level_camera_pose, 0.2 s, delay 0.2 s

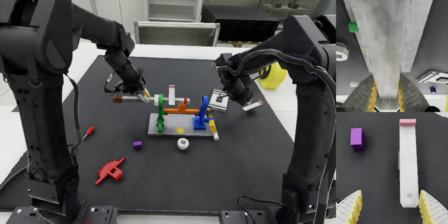R 332 436 599, 59 71 38, 50 4 -86, 46. L -61 384 518, 54 84 -1, 1 0 100, 16. Camera 522, 2 65 76, 100 -4 0
R583609400559571538550504414046 L485596379554584499501500600016

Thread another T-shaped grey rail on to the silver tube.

R586612396563570533548499412046 L485596379553585499501500600000
